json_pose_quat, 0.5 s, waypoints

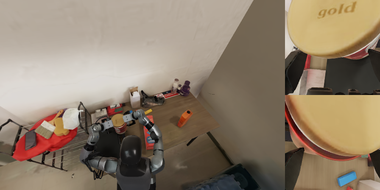R 333 95 234, 5 69 -72, 84 36 40, 82. L 289 197 232, 54 -52 -66, -84 -37 -41, 82. Camera -127 -39 1082, 66 0 -75, 2 -100 1
{"right": {"position": [0.333, 0.095, 0.234], "rotation": [0.157, -0.454, -0.809, -0.338], "gripper": 0.082}, "left": {"position": [0.289, 0.197, 0.232], "rotation": [0.040, 0.716, -0.562, 0.412], "gripper": 0.082}}

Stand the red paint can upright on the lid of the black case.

{"right": {"position": [0.289, 0.183, 0.246], "rotation": [0.187, -0.375, -0.836, -0.354]}, "left": {"position": [0.259, 0.253, 0.244], "rotation": [0.018, 0.714, -0.548, 0.434]}}
